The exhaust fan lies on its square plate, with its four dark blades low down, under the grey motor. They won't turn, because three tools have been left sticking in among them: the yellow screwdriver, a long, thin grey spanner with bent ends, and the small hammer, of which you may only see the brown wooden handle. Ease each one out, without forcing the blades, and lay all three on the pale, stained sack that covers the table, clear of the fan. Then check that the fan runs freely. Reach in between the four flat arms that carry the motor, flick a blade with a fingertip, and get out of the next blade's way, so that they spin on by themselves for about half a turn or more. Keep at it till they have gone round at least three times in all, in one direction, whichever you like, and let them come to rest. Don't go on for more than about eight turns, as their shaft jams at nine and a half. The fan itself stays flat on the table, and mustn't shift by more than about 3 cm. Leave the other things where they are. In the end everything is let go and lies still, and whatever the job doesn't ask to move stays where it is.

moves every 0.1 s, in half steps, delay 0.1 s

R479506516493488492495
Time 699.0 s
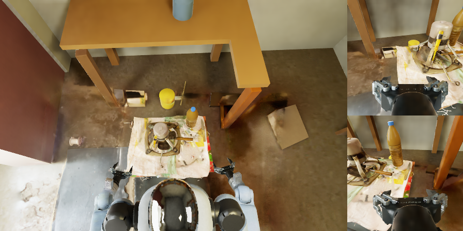C567 R577840319473560575595506530104e590760179 L417840309519559578597499477104e417757169

R458514532489476483495
R445506546490472482492
R443510542489472483494
R445510541488470482492
R445508541489470481494
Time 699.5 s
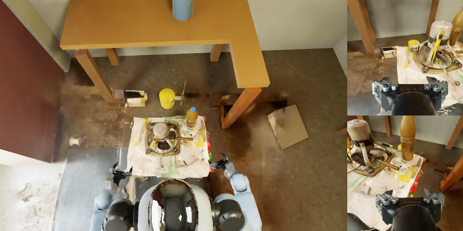C567 R565845327468574560586496551093e602765194 L417840309519559578597499477104e417757169

R444508544489472481492
R443512542489472483494
R448512542489470483492
R451514540488472482494e576478648
R450512543488472482492
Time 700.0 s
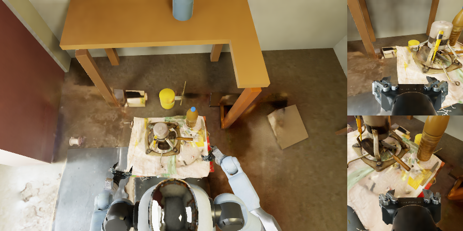C567 R550847338466584543569491572081e615766224 L417840309519559578597499477104e417757169

R461520537487470475494e595364755
R464522538486468474492e539372752
R469524544484466470494e498374752
R476522556484464466492e460368754
R479522566484462463494e427366747
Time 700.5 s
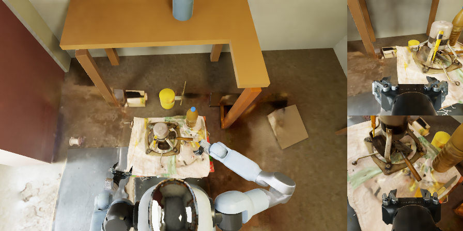C567 R534852343468592525550493587070e624745272 L417840309519559578597499477104e417757169

R483518573488462461492e397372729
R487514580491462462494e379386696
R487508577493468470492e382420639
R486508558494478481494
R484512534494484485500
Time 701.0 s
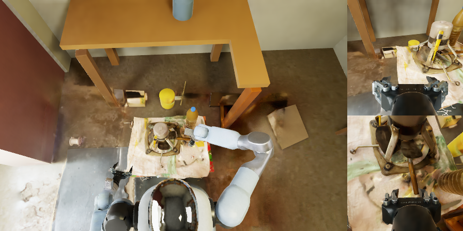C567 R526856355486599507521496598058e602726311 L417840309519559578597499477104e417757169

R491506521497492490500
R493504517496494493495e450468534
R492506515496492493495e440462537
R491502521501490493500
R497504515499494494500
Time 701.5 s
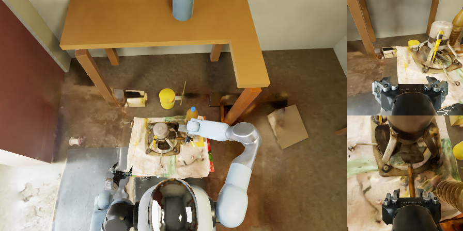C567 R522857359492600503513498599052e588721320 L417840309519559578597499477104e417757169

R494504510497494495500e452476521
R492502514497494495500e446470522
R496502518499494494500
R496504514500496496500
R498502508e475488509
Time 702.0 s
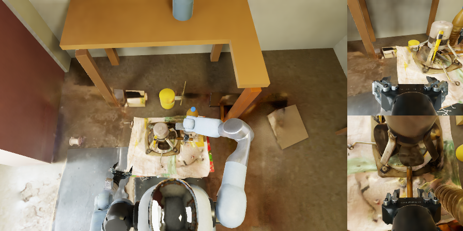C567 R519858361496600500508500600052e579717324 L417840309519559578597499477104e417757169

Re482488505
R506500506
hold
hold
hold
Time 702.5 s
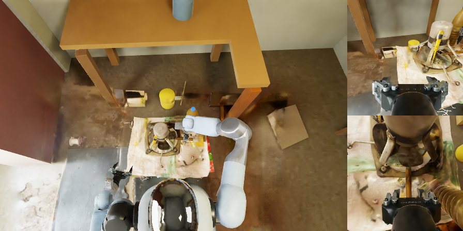C567 R520858361497600501507500600052e576716325 L417840309519559578597499477104e417757169

hold
R498520501500500500495
R498540501500500500495
R502532499
R504526503
R500528504e475512504
R500532500e472514504
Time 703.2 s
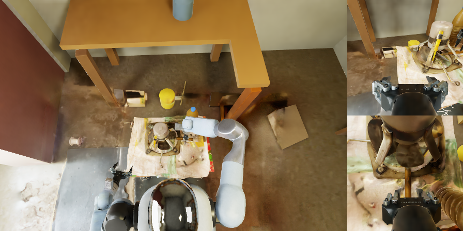C567 R519866362496600500508500600048e573721325 L417840309519559578597499477104e417757169

R504526503
R504520503
R502518499
R500516500
R501516502
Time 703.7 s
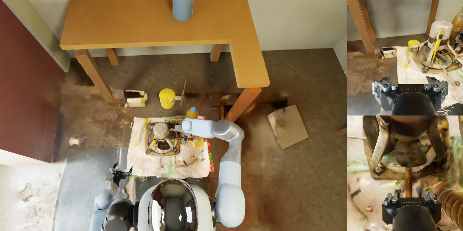C567 R519871362496600500508500600048e570724325 L417840309519559578597499477104e417757169

R501514502
R502512499
R501508497500498500460
R502504499500498500460
R502500499499500498465
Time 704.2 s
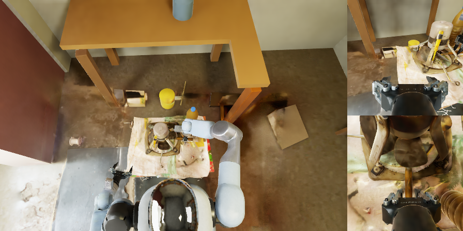C567 R519873362496600501507500600021e569726325 L417840309519559578597499477104e417757169

R502500499499500498479
R502500499500500500479
R502500499500500500479
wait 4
R509494500
R517488498
R538488498
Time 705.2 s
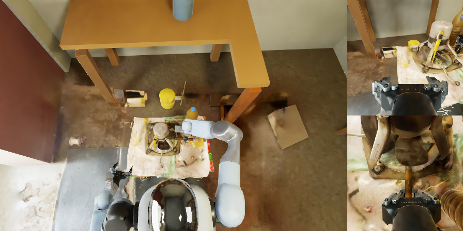C567 R521873361497600500507500600022e571725325 L417840309519559578597499477104e417757169

R550492496
R558496494
R554496491
R548492492
R541488491
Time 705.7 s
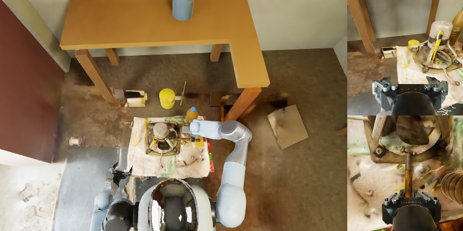C567 R535872359497600500507500600022e580721323 L417840309519559578597499477104e417757169

R529488495
R531476490
R537464484
R522474490
R503490496
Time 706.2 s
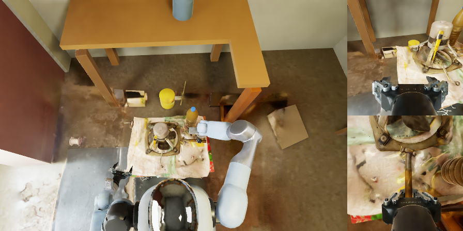C567 R544866356497600500507500600022e587716321 L417840309519559578597499477104e417757169

R494498501
R496498505e493494504
R497498506
R497496506
R497498504
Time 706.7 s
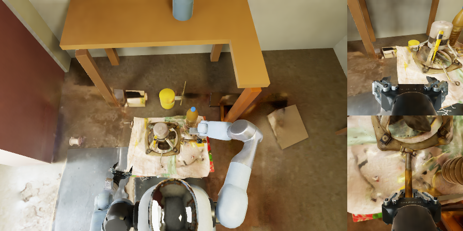C567 R544866355497600500507500600022e587714321 L417840309519559578597499477104e417757169

hold
hold
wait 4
R500502488500516500490
R502504478500532500490
R500508466498536501490
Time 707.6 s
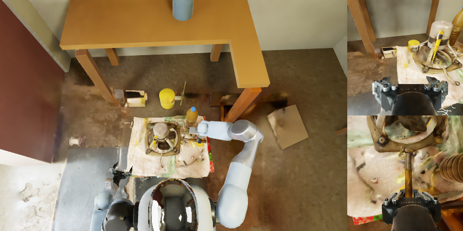C567 R544866355497600502519499598022e589715320 L417840309519559578597499477104e417757169

R497508465498536501490
R497506465498536501490e512504493
R498506467498536501490e507498496
R502506470500536500490
R503506469498536501490
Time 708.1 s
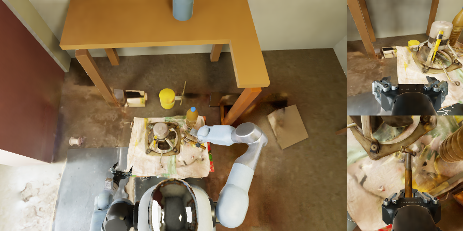C567 R545867348497600503552499585022e594717318 L417840309519559578597499477104e417757169

R501508463496536502490e509504495
R498506467498536501490e500498500
R502504470499534498490
R501506468500536500490
R496508468500536500490
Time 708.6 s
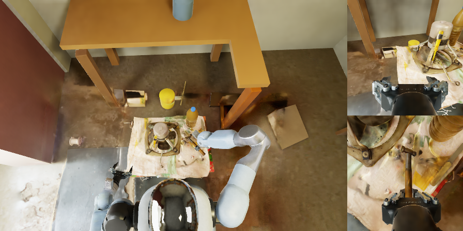C567 R546869341498600503576499565022e597719316 L417840309519559578597499477104e417757169

R496508468498534501490e504508495
R494504481499520503490e496496502
R501508490500508500490
R500512496
R501516493500504500490
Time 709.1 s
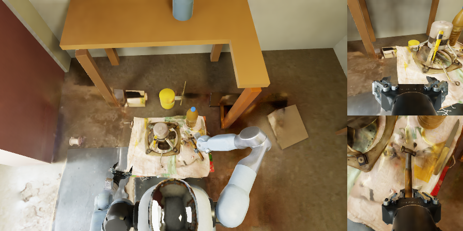C567 R545871336498600503588500548022e599721315 L417840309519559578597499477104e417757169

R499514494500506500490
R499514494498506501490
R498512496500504500490e489504506
R499508498e489500506
hold
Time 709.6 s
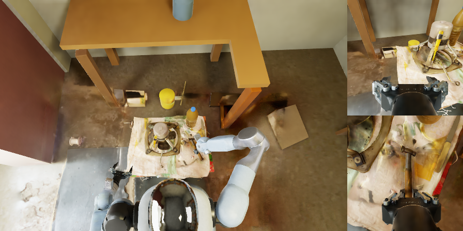C567 R545874335499600503590500544022e598723315 L417840309519559578597499477104e417757169

hold
hold
hold
R500500500500500500525 L522496515502504499494
R500500500500500500525 L541492530504510498494
R500498500500500500521 L554486541504512500489
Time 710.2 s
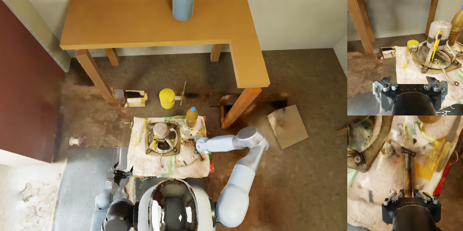C567 R545874335499600503590500544040e597722315 L421840311521559578597499474099e417758171

R502494499498500501506 L554486541504512500492
R496466500 L552486538505510497489
R492440502 L546488534504510498493
R489444504 L537492526502508499500
R481466506511492512495 L539488529504508500493
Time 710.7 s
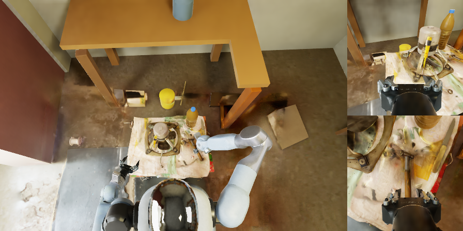C567 R544865337498600503590500544045e600718314 L433837319528556578594499466086e414764177

R475480509519484519495 L549490535504510500493
R471488502520482521490 L554488541504512500489
R464490508520482521493 L554486541506512499493
R465492507520484521490 L553486539505510497490
R466494509520484521493 L552490538504510498493
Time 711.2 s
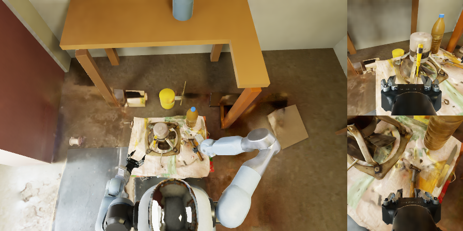C567 R535860342478595523581505559033e606717310 L445835328536553577591499458073e413770184

R467496506519482522490 L552490538504512500489
R467496511520482521493 L552490538504512500492
R471496514519484519490 L552490538504512498489
R470496512519484519493 L552490538504512498493
R488500507513492511500e513520486 L529494525502506499500
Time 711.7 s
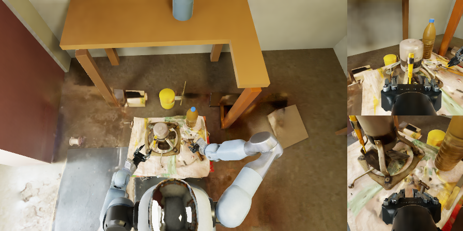C567 R524857347455582535568507573018e609720307 L459832338544550574586500449057e412776192

R489502506511490512493e512524484 L509498509
R470494516518484517494
R474496519518486517492
R476498511515488515495
R482500510514490513500
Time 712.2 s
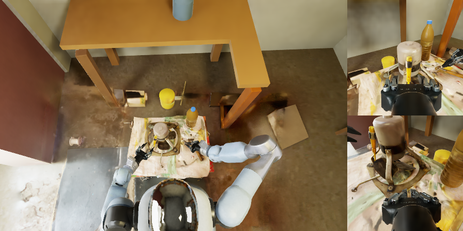C567 R518856350440569540559504581007e610726305 L460832339545550574586500448057e412778195

R489502506507494508500
R493502504505496504494
R486496508508494507494
R487500505508494507500
R491502505507494505500
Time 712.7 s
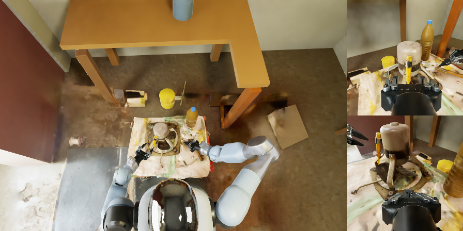C567 R515855352433562541554502584000e609730305 L460832339545550574586500448057e412778195

R489500504507494508500
R489498504506494506500e505522488
R496502502e508516489
hold
hold
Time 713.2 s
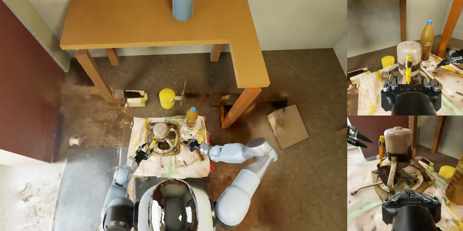C567 R513854353429557541551500586000e609733304 L460832339545550574586500448057e412779196

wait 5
L509510513500500500494
L520520528500500500494
L522522531501500502493
L517518527
L511516521
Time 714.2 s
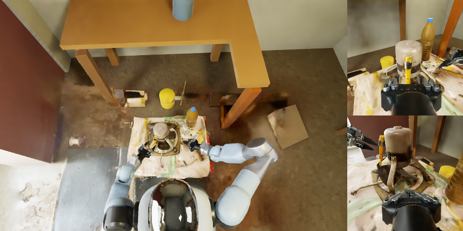C567 R513854353429558541551501586000e609733304 L464836344545550574585500448049e414782200

L505508513
L503506510
L504508511
L505508513
L505508513
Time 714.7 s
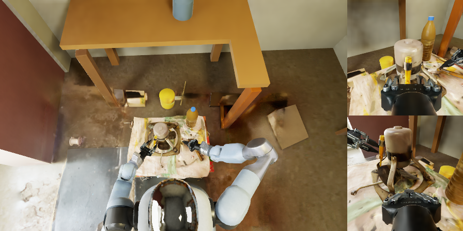C567 R513854353429558541551501586000e609733304 L466838347545550574585500448049e416784203

L504508511
L504508511
L503504510
L500502504500500500460
L498500501500500500460
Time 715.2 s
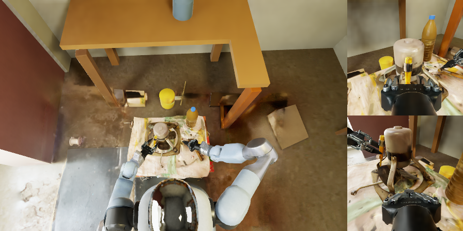C567 R513854353429558541551501586000e609733304 L467839349545550574585500448037e417786206

L498500501500500500463
L496500502500500500482
L496500502500500500482
L497500499500500500482
hold
hold
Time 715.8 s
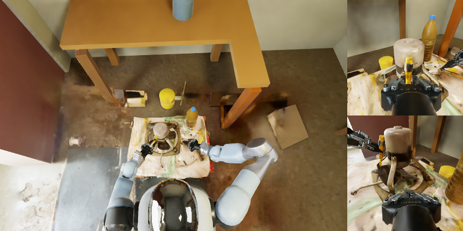C567 R513854353429558541551501586000e609733304 L467839349545550574585500448018e417786206

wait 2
L501484497504500498490
L502466495507500496490
L502454492
L502450492
L503444494
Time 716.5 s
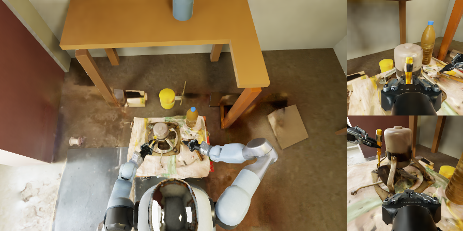C567 R513854353429558541551501586000e609733304 L467832348546547575586500448018e416784203

L505442493
L504464495
L502486499
hold
hold
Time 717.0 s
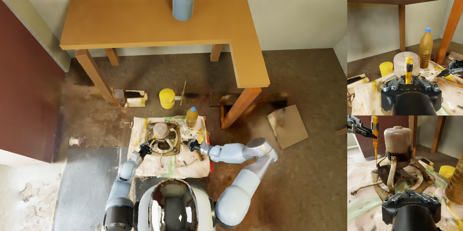C567 R513854353429558541551501586000e609733304 L467825347546547575585500448018e414783202

hold
L489502488487494505490
L480504477473490510490
L480494477471492509490
L480492479471492509490
L474498487472490511490
L468520474464494517490e283356661
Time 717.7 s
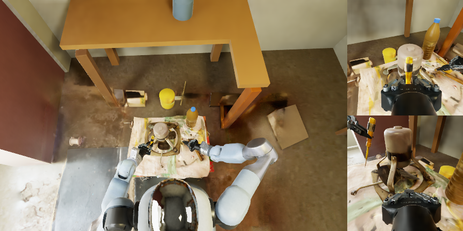C567 R513854353429558541551501586000e609733304 L463825342536566566590493457018e401775212

L455538472459492520490e338366663
L439546481459490520490e389382651
L434546495463490520490e433406632
L438540511470492516490
L450538513471492514490
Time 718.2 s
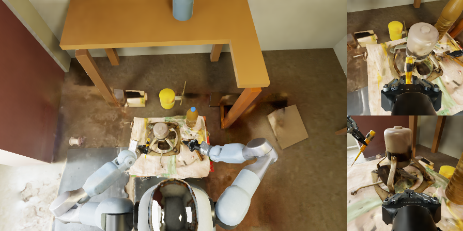C567 R513854353429558541551501586000e609733304 L452836337523589540594490468018e373751244

L447540515471492514490e488438604
L445540516471492514490
L438540520472490515490
L444540519472490515490
L443538517472492515490
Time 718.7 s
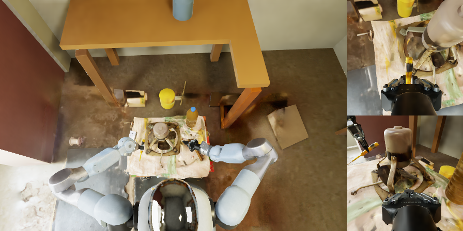C567 R513854353429558541551501586000e609733304 L441847337512598513597491479018e374736270

L443538517471492514490
L444536519472490515490
L443544524476492515490
L447550524480494513490e593440613
L455532518488496511490e568456575
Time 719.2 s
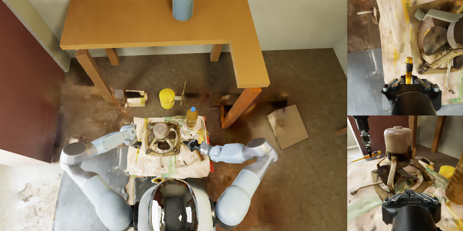C567 R513854353429558541551501586000e609733304 L433859338505599487599494488018e388722296

L458524523491498512490
L472532515488494507490
L475532516489496508490
L472516515495498507490e575484546
L476512515498502505490e542498523
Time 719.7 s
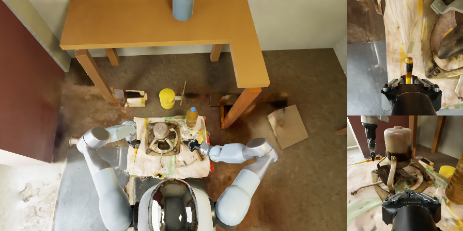C567 R513854353429558541551501586000e609733304 L428866340500597478600498492018e406717312

L483516511
L494520506
L496518502
L497514504
L498514505e524506510
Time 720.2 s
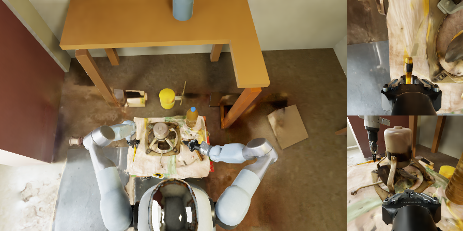C567 R513854353429558541551501586000e609733304 L426870341499597477600499492018e412719315

L500514504e526508511
L493510504
L495506503
L497502504
L500500504
